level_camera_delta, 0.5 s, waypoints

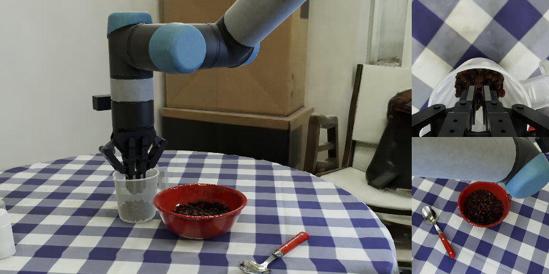R -129 284 821, 0 100 0, 83 0 56, 7. Camera 351, 0 23 97, 100 0 0

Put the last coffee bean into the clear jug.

R501502499500500500513
